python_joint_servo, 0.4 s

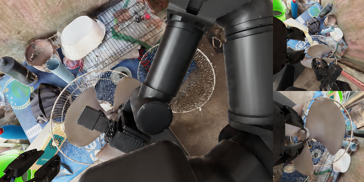R joints -120 -23 116 -150 -159 -12 -74, 258 -8 198, 41 5 -91, 45 -88 15, 65. L joints 58 81 96 -145 132 75 13, 262 202 314, 35 -48 -80, -75 -66 7, 39. Camera 157 -37 793, 24 -17 -95, -57 -82 1
right.servo_j([-2.103, -0.405, 2.024, -2.618, -2.771, -0.206, -1.285])
right.gripper.move(0.065)
left.servo_j([1.007, 1.409, 1.678, -2.538, 2.303, 1.300, 0.234])
left.gripper.move(0.039)

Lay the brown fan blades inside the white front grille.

right.servo_j([-2.181, -0.642, 2.085, -2.691, -2.776, -0.029, -1.238])
right.gripper.move(0.054)
left.gripper.move(0.040)
